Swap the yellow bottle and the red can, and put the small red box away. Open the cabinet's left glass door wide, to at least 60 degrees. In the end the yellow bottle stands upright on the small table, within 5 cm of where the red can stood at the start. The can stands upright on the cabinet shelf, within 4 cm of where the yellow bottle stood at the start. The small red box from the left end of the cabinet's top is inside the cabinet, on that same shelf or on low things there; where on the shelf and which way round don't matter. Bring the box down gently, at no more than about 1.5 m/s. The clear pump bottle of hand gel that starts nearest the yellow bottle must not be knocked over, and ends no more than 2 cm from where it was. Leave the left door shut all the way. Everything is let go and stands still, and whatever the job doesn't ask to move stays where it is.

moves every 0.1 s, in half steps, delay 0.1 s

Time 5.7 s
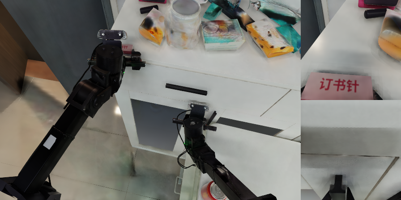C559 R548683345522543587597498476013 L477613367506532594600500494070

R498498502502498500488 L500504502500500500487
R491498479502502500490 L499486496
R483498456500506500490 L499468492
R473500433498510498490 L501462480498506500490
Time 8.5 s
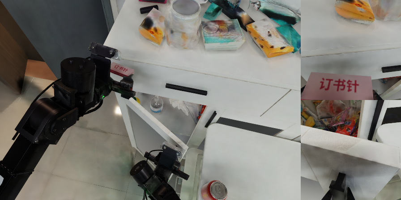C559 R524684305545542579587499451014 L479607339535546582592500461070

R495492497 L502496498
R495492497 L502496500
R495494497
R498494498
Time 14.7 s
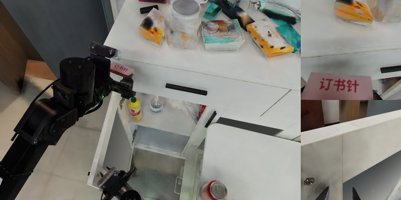C559 R456685286428524565567499574024 L480606339535545582592500460070

R412490504503484508500
R414492507503484504500
R416494509503484504500
R439494501502486502500
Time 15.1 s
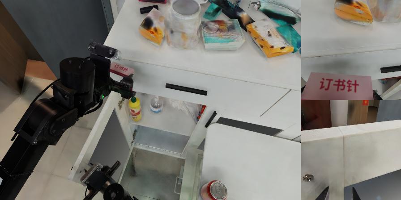C559 R441685289424521561562500578024 L480606339535545582592500460070

R461496496500490502500
R509492491500498500500
R546490487500502500500
R567478489500506502500
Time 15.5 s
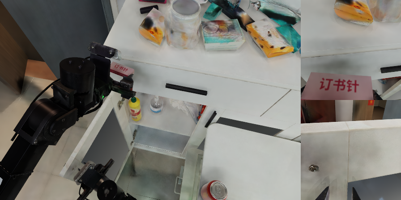C559 R438686289422523558560499580024 L480606339535545582592500460070

R568464495503510506500
R568466493503510504500 L502508498
R569470491500508502500 L504516497498502500490
R568472493501508504500 L506520497
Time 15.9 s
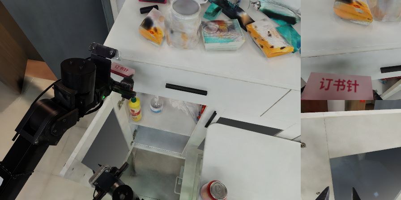C559 R453683287426524563565499576024 L480608339535546582592500460070

R568472493501510504500 L509534493496502501490
R567472489500510502500 L515548490496502501490
R566470492500510502500 L517556491496502503490
R567472491500510502510 L517554493496502503490
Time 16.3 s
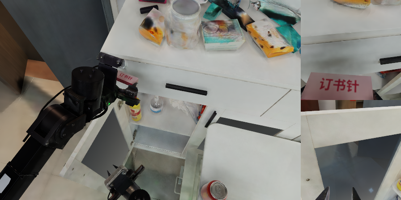C559 R467679286431524568570498571024 L483617338536549579591501458070

R569476491498510500510 L515552494498502500490
R567474491496510501505 L515552492498502500490
R566472492496512501511 L515552492498502500490
R567474489496512499510 L517552491496502501490
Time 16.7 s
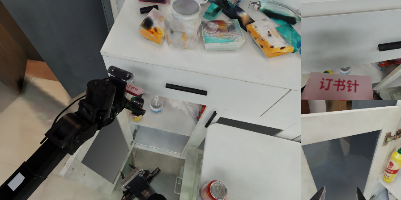C559 R480673285437525573576499565036 L486629336537553576590501455070

R565476490496512499506 L515550492
R567476489496512499511 L515554494498502500490
R567478489494512499511 L514558496496500503490
R567478489493512497506 L514554496496500501490
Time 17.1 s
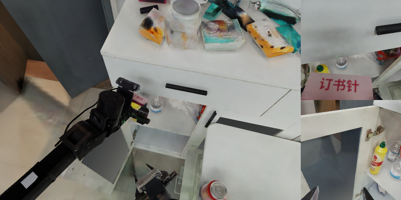C559 R494668283444527578581499558051 L490640335538556574589501454070

R565478490493512497511 L514560498496500501490
R567480489493512497510 L514564498
R565480490493512497506 L514562498498500502490
R567482489493512497512 L510562500
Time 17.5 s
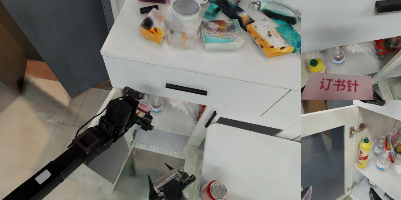C559 R508662282452530582586499551063 L493652334539558572588500453070

R569482487493510497511 L509562503498498500490
R567486487493510497505 L507562503
R563488486494508499511 L507562503
R565490486495508497511 L507564505500498500490
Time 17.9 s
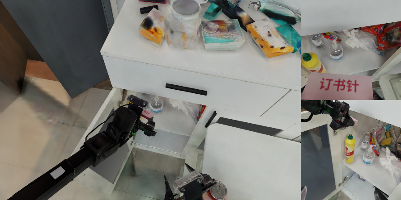C559 R522657281461532586591499542076 L495665334538559571588500452070

R562488484495506497506 L507562505
R562492484496506499500 L505562505
R564494484496504499500 L505562505500496500490
R562492484498504498500 L505562505
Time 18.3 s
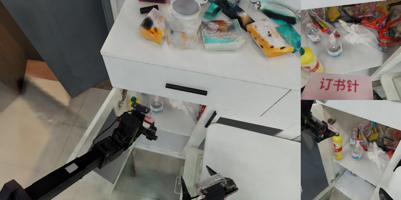C559 R536654279468534589594500534084 L496677334538560571588500453070

R560498482496504499500 L505562505
R562498482498502500500 L503564506
R560498482498502500500 L503562506500496502490
R558500483500500500500 L505560505
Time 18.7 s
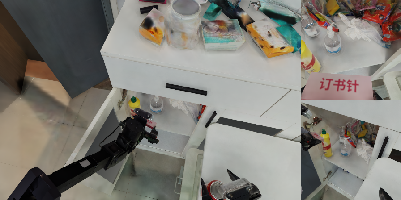C559 R551652276475534591596500527084 L497690335537560571588500453070

R556504483500498500500 L505562505
R558504483500498500500 L503564504
R556504481500498500500 L501564504498496500490
R556502481500496500500 L503562504
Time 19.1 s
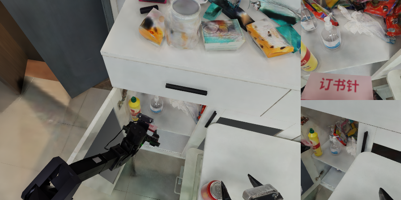C559 R565652273480534592598500521084 L499702336536561571589501454070

R556500483502496502500 L505562505
R550498484502496502500 L505556505
R539494488504496499500 L503546506502496500490
R529494489504494499500 L503534506
